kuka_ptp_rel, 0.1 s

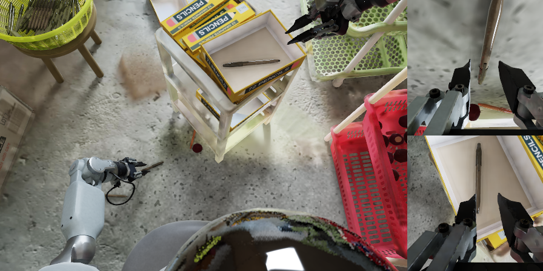R joints -104 -66 52 70 91 17 -72, 553 -104 664, -5 63 -78, 97 23 12, 22. L joints 60 -73 -41 -58 -145 7 -59, 363 292 20, 29 -47 -83, 85 53 0, 28. Camera 115 38 1232, 32 3 -95, 11 -99 0

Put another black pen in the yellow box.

R: PTP_REL {A1 0.00, A2 0.00, A3 -0.01, A4 0.07, A5 -0.01, A6 0.00, A7 0.05}
R: GRIP(22.5)
L: PTP_REL {A1 0.00, A2 -0.04, A3 -0.08, A4 -0.01, A5 0.11, A6 -0.01, A7 -0.04}
L: GRIP(27.7)
